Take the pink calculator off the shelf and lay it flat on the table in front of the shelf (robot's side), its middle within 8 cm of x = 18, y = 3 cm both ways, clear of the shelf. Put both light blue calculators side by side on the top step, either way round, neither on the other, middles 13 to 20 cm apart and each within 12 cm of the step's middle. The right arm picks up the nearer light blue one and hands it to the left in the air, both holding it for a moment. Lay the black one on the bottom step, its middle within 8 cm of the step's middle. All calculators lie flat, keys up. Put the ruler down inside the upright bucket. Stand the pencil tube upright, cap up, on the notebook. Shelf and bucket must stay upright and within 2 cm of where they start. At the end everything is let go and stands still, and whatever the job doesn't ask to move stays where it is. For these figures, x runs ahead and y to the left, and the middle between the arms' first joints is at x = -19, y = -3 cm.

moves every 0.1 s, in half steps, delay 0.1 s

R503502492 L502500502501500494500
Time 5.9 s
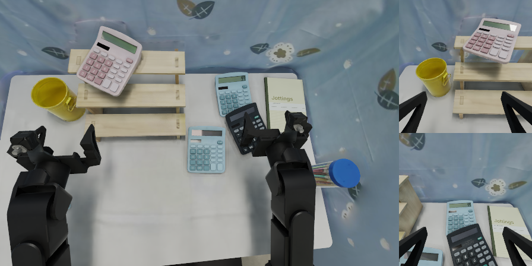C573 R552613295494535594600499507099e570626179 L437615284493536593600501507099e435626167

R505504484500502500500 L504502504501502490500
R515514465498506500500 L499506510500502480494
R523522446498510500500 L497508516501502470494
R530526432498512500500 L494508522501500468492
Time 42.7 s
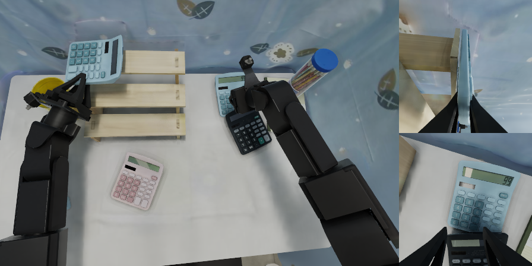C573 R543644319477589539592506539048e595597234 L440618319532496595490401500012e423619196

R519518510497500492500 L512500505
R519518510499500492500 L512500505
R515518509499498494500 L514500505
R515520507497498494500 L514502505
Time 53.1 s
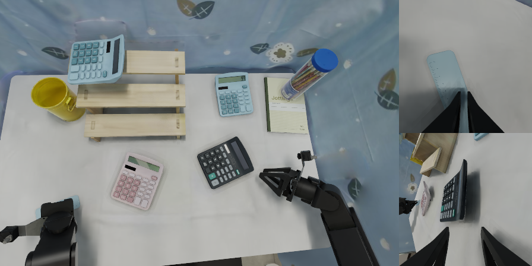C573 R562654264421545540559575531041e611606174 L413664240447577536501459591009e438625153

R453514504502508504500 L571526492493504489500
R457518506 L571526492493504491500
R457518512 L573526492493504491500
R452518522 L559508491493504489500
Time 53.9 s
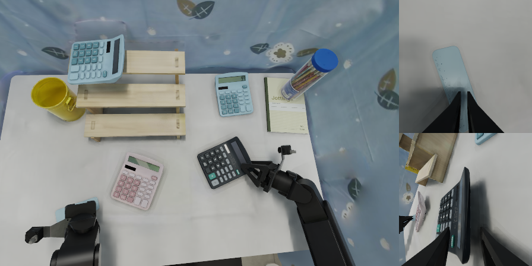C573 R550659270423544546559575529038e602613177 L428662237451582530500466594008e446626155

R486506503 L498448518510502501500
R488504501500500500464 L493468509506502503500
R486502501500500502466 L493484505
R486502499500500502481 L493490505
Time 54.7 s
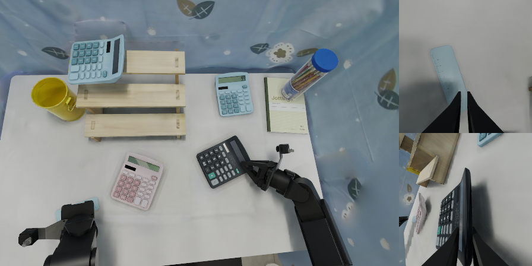C573 R548659271422542546559575530016e601614178 L430656238453582533500463593008e445627156

R501496490 L492494503
R507476487 L496496502
R514456481
R512444477
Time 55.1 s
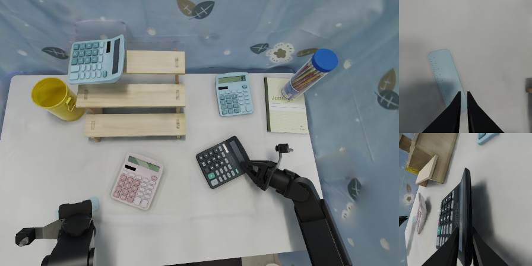C573 R548658270422544545559576527016e601614177 L429655239452581533501462593008e444626157

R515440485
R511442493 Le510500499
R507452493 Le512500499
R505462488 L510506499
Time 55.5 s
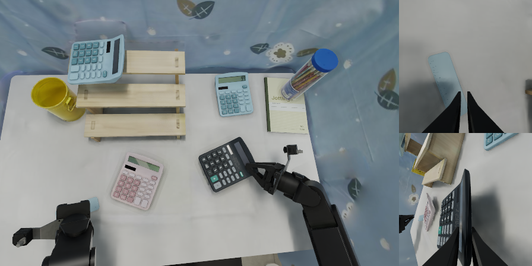C573 R550650268422544545559576528007e604612173 L428655239451581533502463593008e444626157

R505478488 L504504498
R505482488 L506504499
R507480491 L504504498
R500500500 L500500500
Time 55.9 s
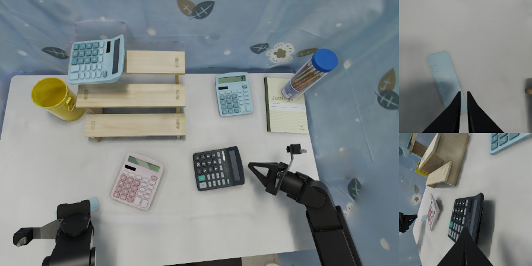C573 R550646268422543546559576528000e605611172 L428655239451581534502462593008e444626157

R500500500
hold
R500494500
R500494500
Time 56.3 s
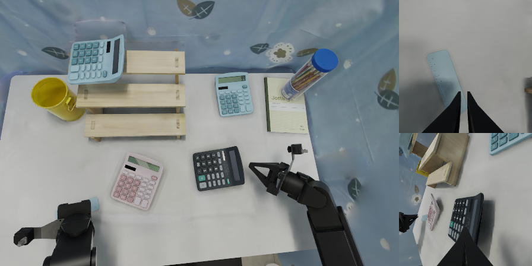C573 R550646268422543546559576528000e605611172 L428655239452581534501462593008e445627157

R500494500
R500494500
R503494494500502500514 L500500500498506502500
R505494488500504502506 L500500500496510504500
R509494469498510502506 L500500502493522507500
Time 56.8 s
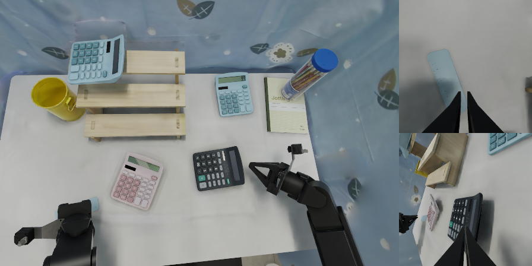C573 R551646268423544546559576528004e605611171 L429655239453582534502463593008e444626157

R518496451496514502500 L492498501489530509500
R520496433496518502510 L486496501487536513500
R522494432496522502509 L494498503487538511500
R506498436500520502514 L506506503483538509500
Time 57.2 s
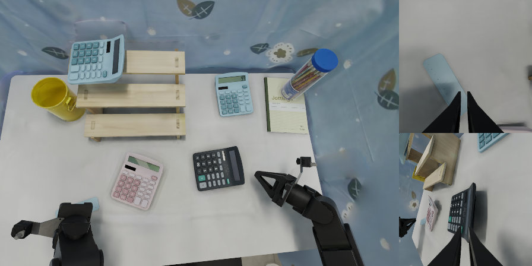C573 R556646259429545555562577517013e604609159 L430654240459583538526470592008e431624159

R495508445502518500510 L496508498483538513500
R479520466504516500518 L498512498483538511507
R474526476504512500513 L488504497485534513507
R477518484502508502507 L488504499489522509505
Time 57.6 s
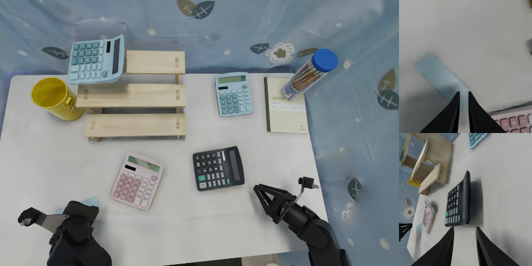C573 R555649253436544563564575512031e600608149 L431654240463584539546480586012e421622163

R483520484500504500505 L490504499489524509505
R483524486498504500505 L494506495485534511500
R485522487 L484502499486538517505e436468519
R491514487 L484500501487538515500e449472512
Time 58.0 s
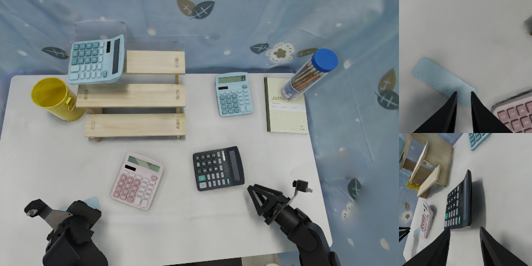C573 R552651252439543566565575512039e596610147 L432654240467585540564489576019e410617168

R499508490 L495514490481534508505
R501508490 L487508493483536513500
R501508492 L480500500485536515506
R501508490 L486500499487536515500e468478497
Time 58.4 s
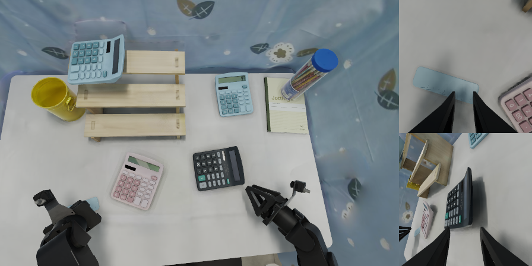C573 R551652252439543566565575511039e595610147 L433655240474588538581499558024e401612171

R501506490 L488502497487536513506e475482488
R501506492 L487512485481528508500
L483508486483532513505
L483504492485536513500
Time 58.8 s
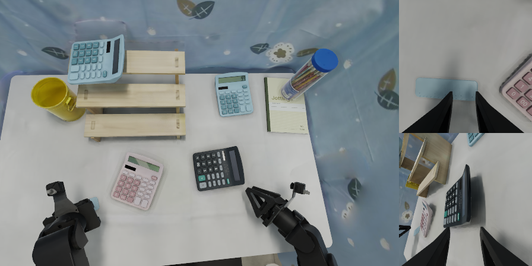C573 R551653251439544566565576510039e595610146 L434655241478590537593508535031e396608173

L486502497485534511505
L486500497485534511500
L488502495485536511506
L486500497485536513500
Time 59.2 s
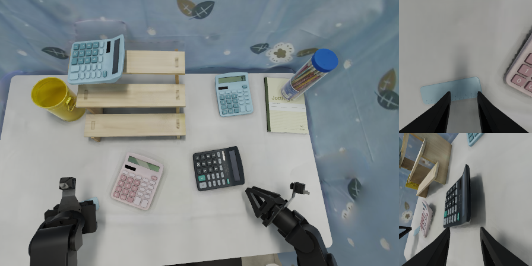C573 R551653251439544566565576510039e595610146 L434655241482593533598516509036e389602177

L488500495485534511506
L488500497487534511500
L485502493485534511505
L485502493485534511500
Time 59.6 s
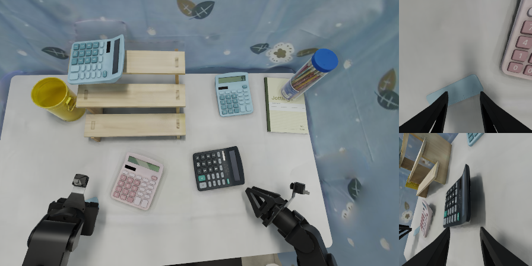C573 R551653251439544566565576510039e595610146 L435655241485595528596521481043e385596182

L484500497485534513506e473458536
L484502495485532513500e477458538
L482502498487534513506
L481506492483532513500
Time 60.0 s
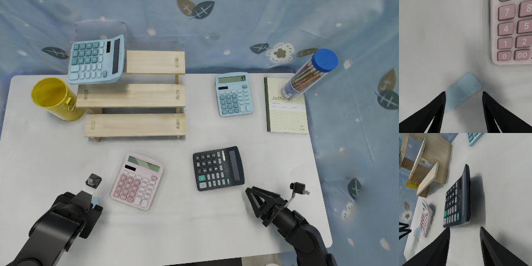C573 R551653251439544566565576510039e595610146 L437654241487596523587523455049e381590188

L478506494483532513505
L478506496485532511500
L476504496485530513505
L476506494485530513500
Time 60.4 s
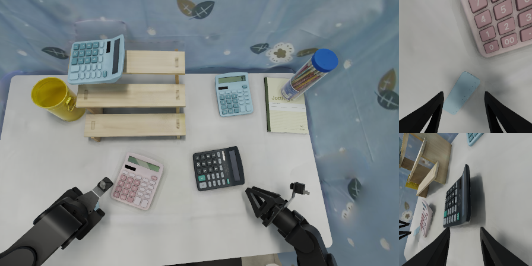C573 R551653251439544566565576510039e595610146 L438655241487598517571521432055e379585194

L480506498485532513506e491466535
L476506496485532513500e493464538
L476504498485532513505
L476506494485530513500
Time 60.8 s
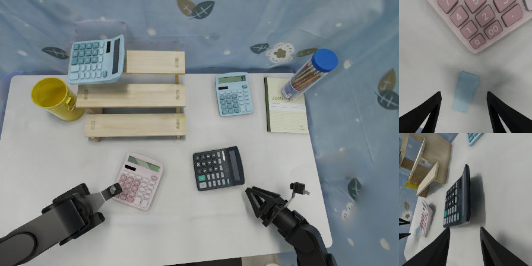C573 R551653251439544566565576510039e595610146 L438655241485598511549517415061e379581201

L478506496487522511500
L484506497491516507500
L486506497495508506500
L489506493e497488510
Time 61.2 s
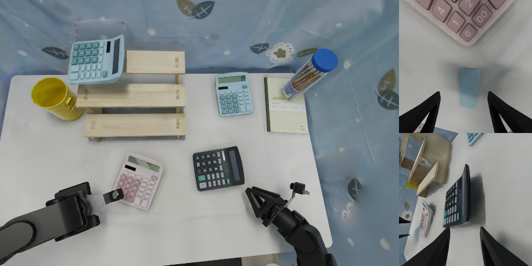C573 R551653251439544566565576510039e595610146 L437655241481598507534513407063e379578205

L490506495e497488510
L490504497
L489504493
L489506493
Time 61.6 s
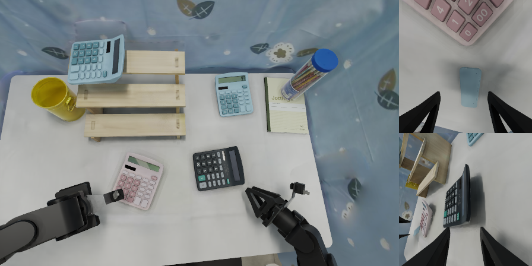C573 R551653251439544566565576510039e595610146 L436655241480598507533514407063e379577207

L493506493
L493504493
L494502495
L496500498
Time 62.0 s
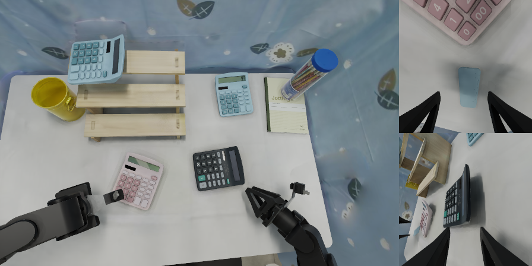C573 R551653251439544566565576510039e595610146 L436655240480598506533513407063e379577207

L496500498
L496500498
L496500500
hold
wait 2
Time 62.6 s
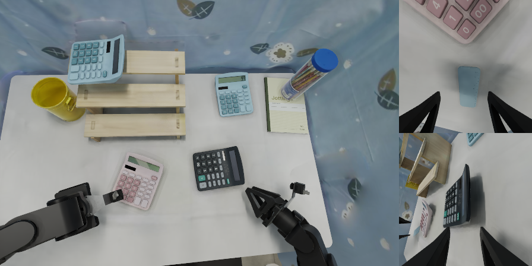C573 R551653251439544566565576510039e595610146 L436655240480598506533513407063e379577206

R495502506
R491506509500498500500
R480512520
R471514532502496500500
R466510547506496503500 Le499486514
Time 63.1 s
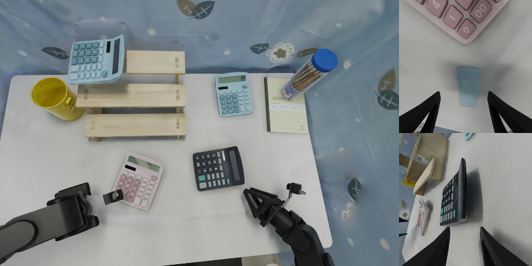C573 R550656251439545565565575509039e594611148 L436655240480598506533513407063e379577207

R468510549 Le500484518
R470516546 L497496506
R466514543 L502496504
R475508538
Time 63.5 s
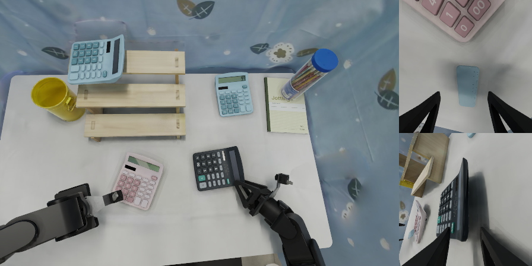C573 R544660257438544564565575511039e591615154 L435656240479598505533512406063e379575208

R481500532
R490500521502500500495 Le500484518
R492498517500500500495 Le500482520
R493498515500500500463
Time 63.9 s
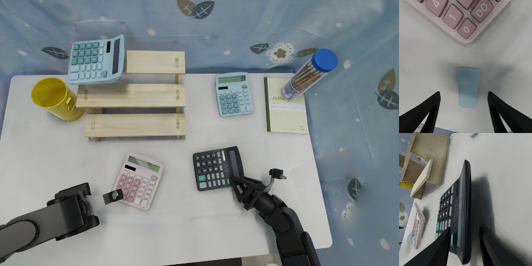C573 R542661260437543565564576512035e589617157 L435656240480598506534513407063e379574209

R493494515502500500466 L500500496
R495496514502500500481 L502502496
R497500510500500498483
R497500508500500498483 L503502494
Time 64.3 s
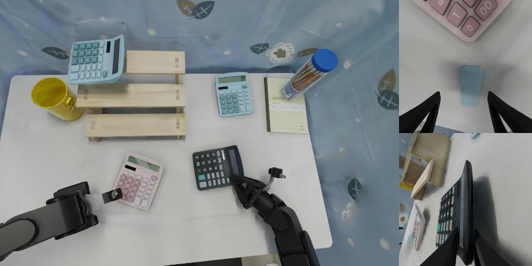C573 R541661261438543565564576512018e589617158 L435656241479598506534513407063e379573210

R499500506500500500483
L502504500496500498500
L502508502492498497500
L497522506488498497489
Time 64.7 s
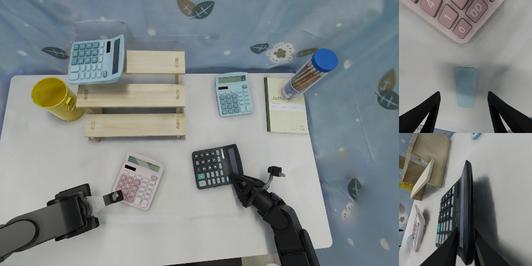C573 R541660262438543565565575512018e589618159 L436656239481598503534510406063e379573211

L497534508484498497489
L495530512488498499494
L507526513e518504528
L513522511e518504528
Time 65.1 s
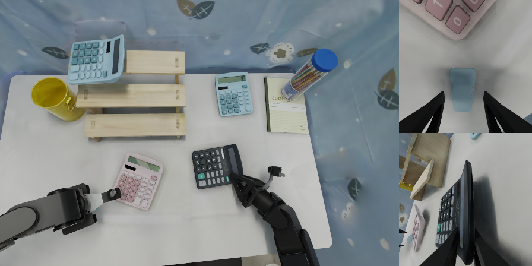C573 R541661262438543565565575512018e589618159 L434660238484598494535500406052e380573212

L509522507
L511518509
L509520507
L512522505
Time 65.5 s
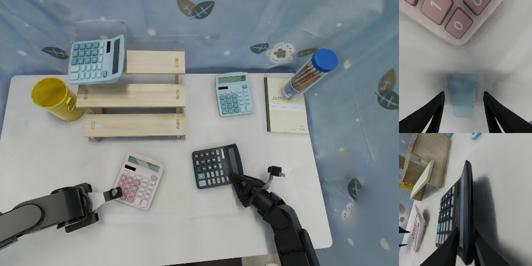C573 R541661262438543565564576512018e589618159 L434663239484599494535500406052e381573214

L512518505
L512516503
L512516501
L512514499
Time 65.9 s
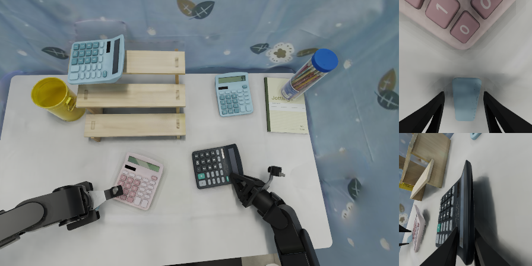C573 R541661262438543565564576512018e589618159 L434664240484599495536501407052e382573215

L512514499e513506515
L512512499e513506515
L512508501
L511506507
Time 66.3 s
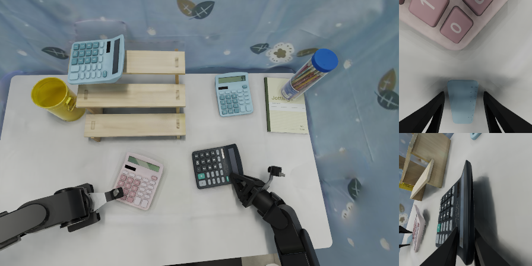C573 R541661262438543565564576512018e589618159 L434665238484598494535500406052e382574215

L513506507
L511504507
L511504507
L511504507
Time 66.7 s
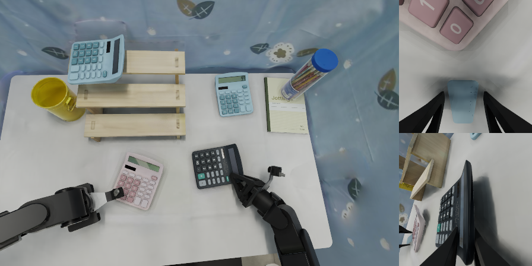C573 R541661262438543565564576512018e589618159 L434665238483598494535500406052e382574215

L511504507500500498493
L511504507500500498493
L510504505
L508504503
L508504503
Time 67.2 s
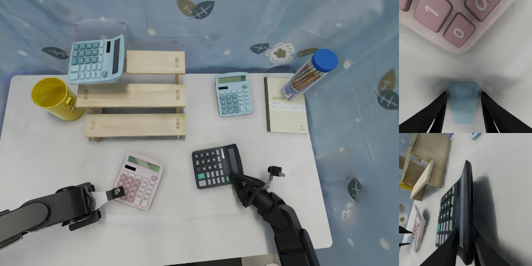C573 R541661262438543565564576512018e589618159 L434665239483598494535500406045e383574216

L508504503
L508504503500502500493
L508504503500502500493
L506502501
hold
L502504498
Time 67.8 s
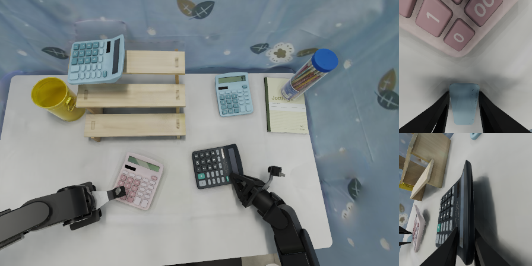C573 R541661262438543565564576512018e589618159 L435665239483598494535500406039e383574216

L502504500
L502502500500500500493
L502502500500500500493
L502502500500500500495
L502502500500500500495
L502502500500500500495
R502494498 L500498500500500500505
R504488496 L498496500
R507468489 L496486498
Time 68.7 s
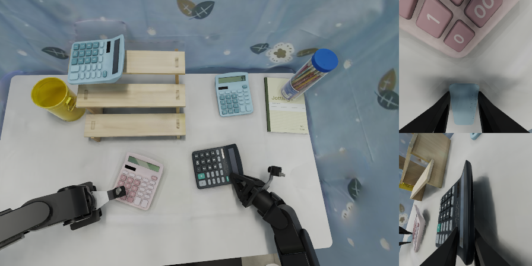C573 R541661262438543565564576512018e589618158 L435665239483598494535500406037e383574216

R510448483 L496474496504500500500
R512422477 L498454502512500501500
R512400479508498501490 L502438504518500502500
R507400491512498501490 L497442506516500503500
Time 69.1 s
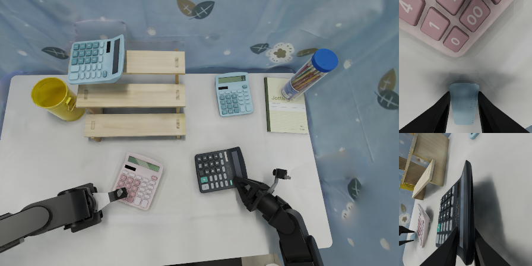C573 R543655259438546564565576507018e590616155 L437662239482598498534504406037e383573216

R503416494510496501490 L499452506514500501500
R499448494506496501490 L499470508508500499500
R498468496508498499490 L492480503e490480501
R499480494 L486486505e492480501
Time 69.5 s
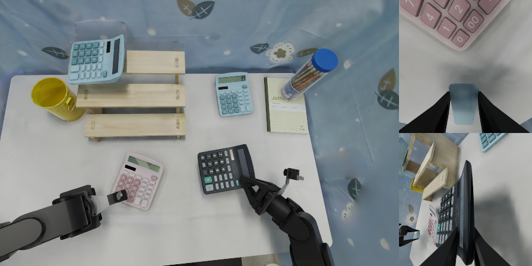C573 R544645258438545564564576510018e592614152 L438656240482598504534510406037e381572215

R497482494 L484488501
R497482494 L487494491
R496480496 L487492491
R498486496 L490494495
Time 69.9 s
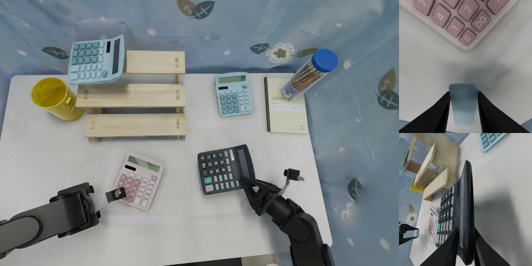C573 R544644258438544565564576510012e592614152 L437655241481598505534511407037e381570216

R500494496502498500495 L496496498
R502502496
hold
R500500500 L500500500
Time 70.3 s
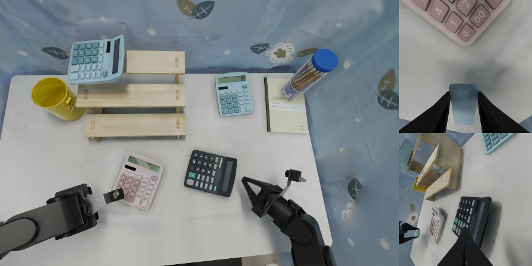C573 R544643258437543565564576512000e592614151 L437654240481598505534511407037e380569215

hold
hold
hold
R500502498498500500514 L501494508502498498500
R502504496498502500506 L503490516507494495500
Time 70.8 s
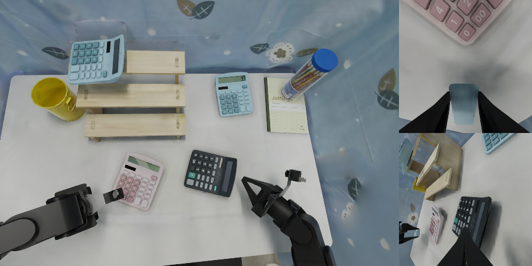C573 R544643258437543565564576512001e592614151 L437654240481598505535511407037e380569215

R503506492494504501507 L501476536515484491500
R503510488490504501500 L497464552519476488500
R497512486486504503514 L500456564523472484500
R495516486484506505512 L500454568525472486500
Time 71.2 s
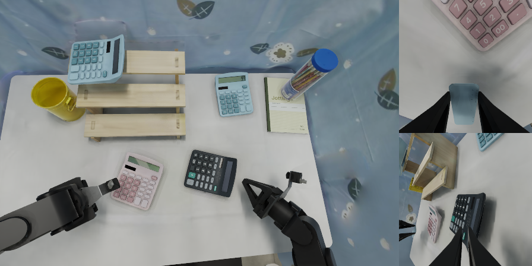C573 R545645256439547564565576506010e592613150 L437650247487598512547517413037e378568213

R489516487482508504516 L502454566525472486500
R483520486480508504511 L502456564525472484500
R475514492484504505514 L499456562523472484500
R474516496484502503509 L495456562523472484500
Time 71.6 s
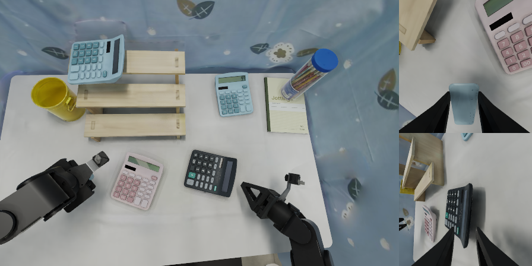C573 R546649254442556560565576491030e591614149 L437642260493596528565526429037e377567212

R474508504490502501508 L490458563523472484500
R473498510496500504500 L487462561521472486500
R477488514 L489480537513482491500
R483488515 L489482537511484491500
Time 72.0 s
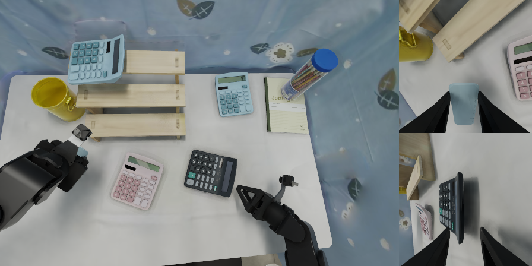C573 R545653251444561555565574483039e589615149 L436633272496591542579528446037e376566211

R485488513 L482478551515476487500
R483490513 L482480547515480491500
R485490513 L482480547513482491500
R485490513 L479478552515478487500
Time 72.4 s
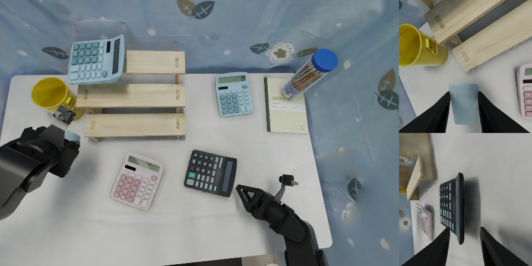C573 R544653252443561555565575484039e589615150 L433627280496586550587527459037e376566210

R487492511 L479478552515480491500
R492496505 L482482551513480491500
R496498502 L483480559515480487500
L485478557515482487500
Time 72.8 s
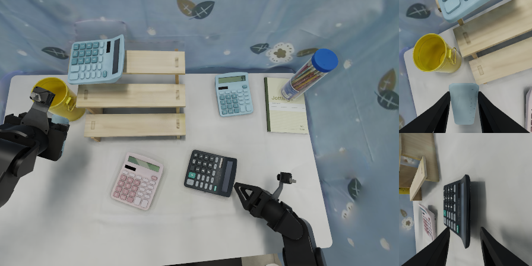C573 R543652253442560556564576485039e588616151 L427622289494581559593525475037e376567210

L477478556513480489500e514524505
L475476560515478487500e515526507
L477480560515480487500
L473484554511480487500
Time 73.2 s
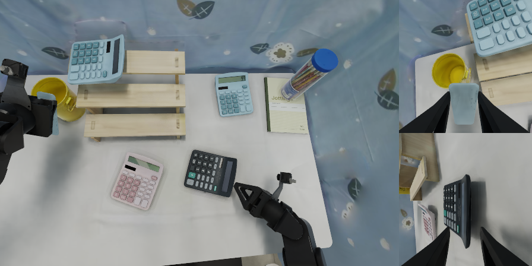C573 R543652253442560556564576485039e588616151 L422615300492574567597520490037e378569211

L469480559513478487500
L471474562515480487500
L473474562515480487500
L468468567517478487500
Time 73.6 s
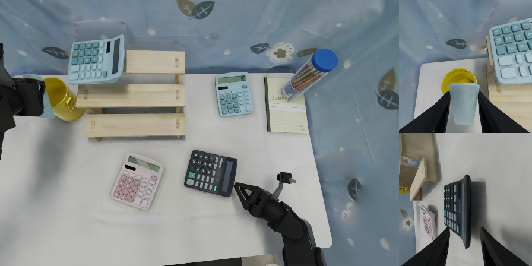C573 R543652253442560556564576485039e588616151 L415611310488568572599513504037e379571213

L470470564515478487500
L468476563517476487500
L466482567519476486500e536532527
L481526538511484489500e533544513
